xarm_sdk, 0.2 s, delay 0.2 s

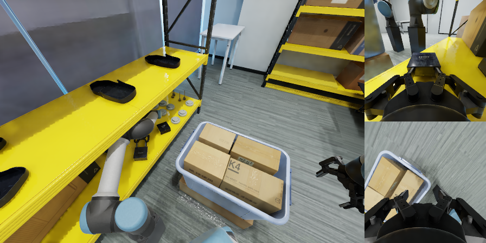R 363 -341 12, 1 1 -100, -81 -59 -1, 85. L 414 639 -503, -78 -54 -33, -57 82 0, 60. Camera -18 5 487, 62 34 -71, 49 -87 1
right.set_servo_cartesian([362.8, -341.1, 11.8, -179.2, -0.1, -54.1])
right.set_gripper_position(850)
left.set_servo_cartesian([413.8, 639.4, -503.2, 179.9, -71.0, -145.3])
left.set_gripper_position(597)

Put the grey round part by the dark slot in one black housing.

left.set_servo_cartesian([383.1, 615.2, -502.8, 179.8, -77.5, -145.4])
left.set_gripper_position(596)
